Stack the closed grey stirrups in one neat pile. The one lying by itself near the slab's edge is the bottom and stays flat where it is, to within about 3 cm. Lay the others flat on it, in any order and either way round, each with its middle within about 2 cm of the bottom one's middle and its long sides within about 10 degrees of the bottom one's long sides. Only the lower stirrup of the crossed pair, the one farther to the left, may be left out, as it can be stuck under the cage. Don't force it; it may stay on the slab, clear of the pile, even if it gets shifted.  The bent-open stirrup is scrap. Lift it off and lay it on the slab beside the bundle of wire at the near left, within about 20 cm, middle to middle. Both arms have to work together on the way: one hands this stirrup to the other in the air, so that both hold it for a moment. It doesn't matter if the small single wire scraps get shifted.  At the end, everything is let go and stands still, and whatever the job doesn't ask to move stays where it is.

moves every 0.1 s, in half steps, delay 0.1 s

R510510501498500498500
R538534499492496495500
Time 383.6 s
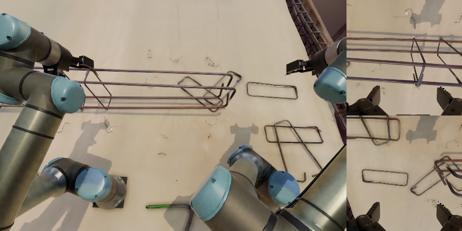C560 R613636372501588547400500502088 L410635381502588547400502501087

R577574497485492491500
R614612488477488488500
R635642476471484487500
R643660457467482489500
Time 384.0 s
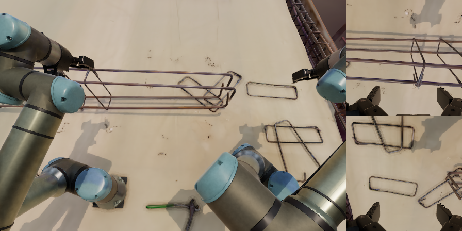C560 R630653371505593536400507495088 L410635381502588547400502501087

R638674436463478493500
R624676417462476497500
R605668405464474501500
R581652403470474503500
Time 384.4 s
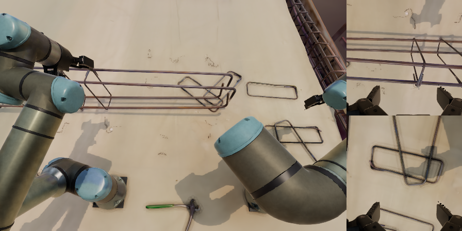C560 R653684357504599514403507479088 L410635381502588547400502501087

R556628411473478506500
R535598427479482506500
R520562452488490505500
R508528479496494502500
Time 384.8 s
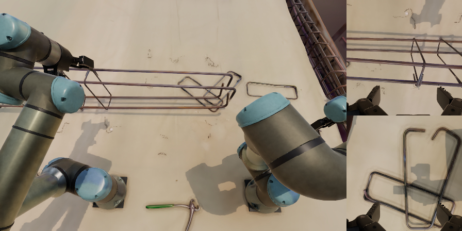C560 R661703343500600500406500467088 L410635381502588547400502501087

R503506494
hold
hold
hold
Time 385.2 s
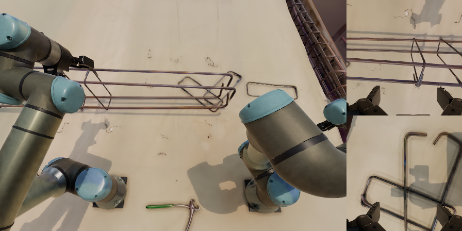C560 R662704343500600500406500466088 L410635381502588547400502501087

hold
R504516496
R517556488
R528606474
R530640461500498502500
R518642453
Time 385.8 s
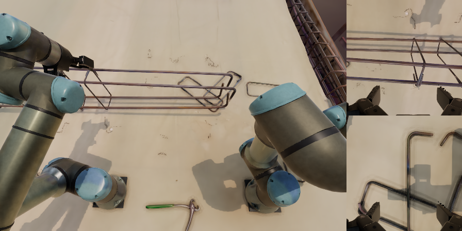C560 R666720339500600500406500466088 L410635381502588547400502501087

R506622456
R497582470500498500500
R497538486
R498508496
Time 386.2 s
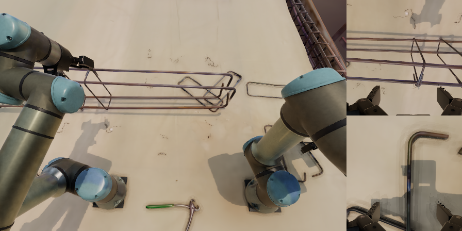C560 R666736333500600500407500464088 L410635381502588547400502501087

hold
hold
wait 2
R500500500500500500460
R500500500500500500460
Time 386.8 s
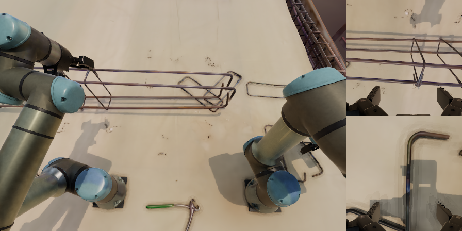C560 R666736333500600500407500464088 L410635381502588547400502501087

R500500500500500500460
R500500500500500500460
R500500500500500500460
R500500500500500500460
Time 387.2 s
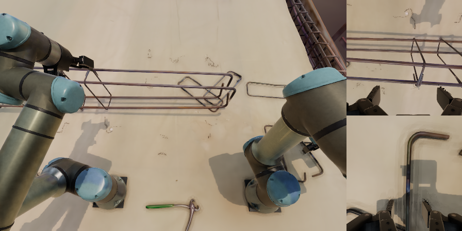C560 R666736333500600500407500464037 L410635381502588547400502501087

R500500500500500500463
R500500500500500500478
R500500500500500500493
R500500500500500500493
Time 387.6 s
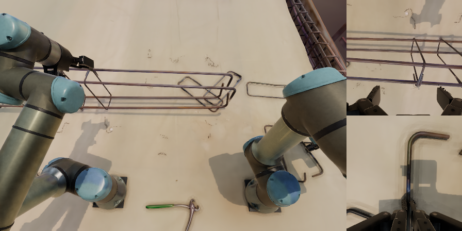C560 R666736333500600500407500464007 L410635381502588547400502501087

R500500500500500500493
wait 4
R500488500
R500476500
R502450500
R502434502
R502408502
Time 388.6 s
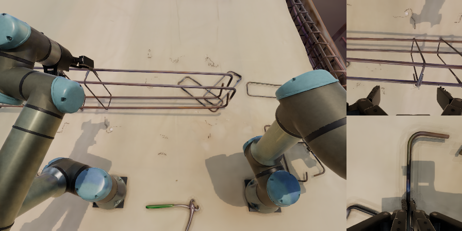C560 R666729333499600500407499464007 L410635381502588547400502501087

R502398502
R502428500
R502470500
hold
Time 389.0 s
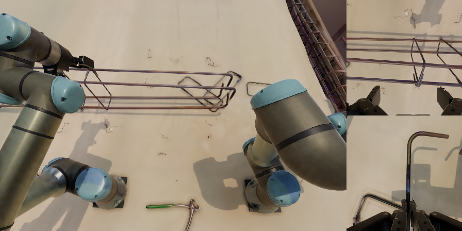C560 R666716333500600500407500464007 L410635381502588547400502501087

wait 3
R497494506
R488478523
R472452548
R453424570500498498493
R430400584500496498494
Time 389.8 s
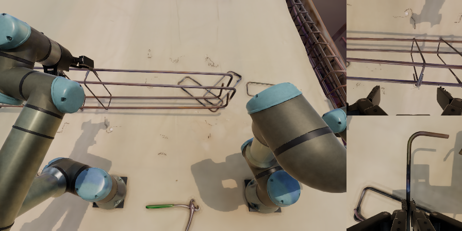C560 R662710340499600500407499464007 L410635381502588547400502501087

R403378592500494498493
R375360589
R346346578500494498493
R324340554
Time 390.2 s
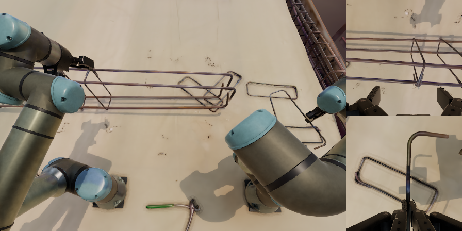C560 R641686355500600500408500461007 L410635381502588547400502501087

R305336526500494500493
R300338492500494500493
R303344460500494500493
R318358429500494498493
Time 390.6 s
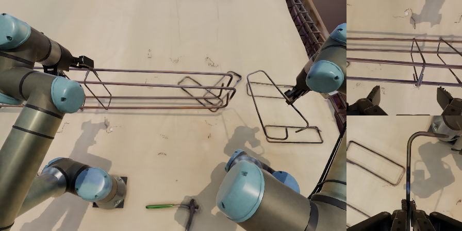C560 R605657356500600500410500457007 L410635381502588547400502501087

R340374409
R367392400502496498493
R398412404
R429436419
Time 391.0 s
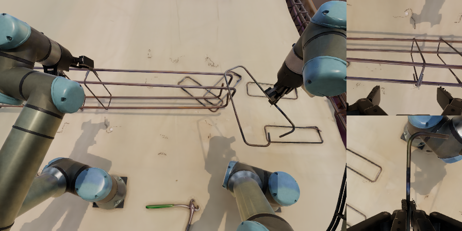C560 R579636339501600500411501455007 L410635381502588547400502501087

R459462448500498500493
R482484476
R497496494
hold
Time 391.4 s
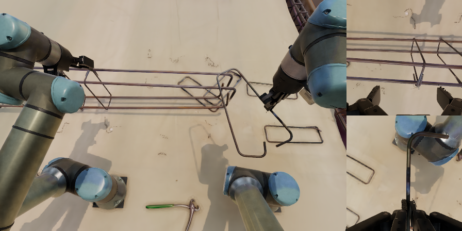C560 R574632333501600500411501455007 L410635381502588547400502501087

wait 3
R496506504
R486530519500502500493
R469564535500504500493
R447600547500506500493
R424628545500508500493
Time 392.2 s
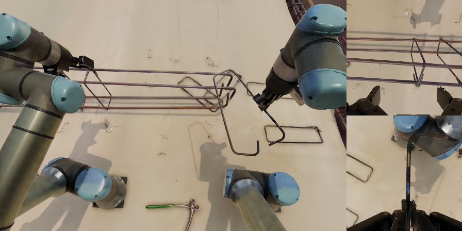C560 R569641338501600501410501456007 L410635381502588547400502501087

R407650534500508500493
R394660512500510500493
R395662488500508500493
R401654467500508498493
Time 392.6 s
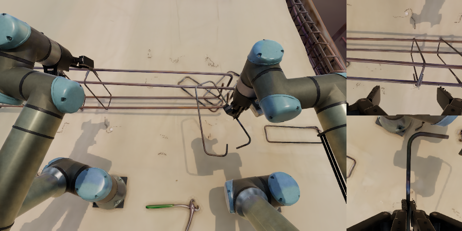C560 R551669341500600501408501462007 L410635381502588547400502501087

R418634456500508498493
R438604456500506500493
R463568468
R483530484
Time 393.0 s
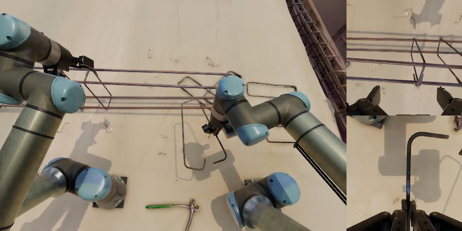C560 R539690334501600501406501465007 L410635381502588547400502501087

R494508495
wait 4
L516506503496502498500
L563524512487504493500
L631550518471508485500
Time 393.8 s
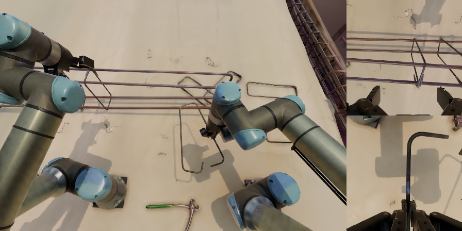C560 R538691333501600501406501465007 L413636381504589545400504501087

L696574512457510482500
L740590490445510483500
L767600456437508488500
L773604418432506498500
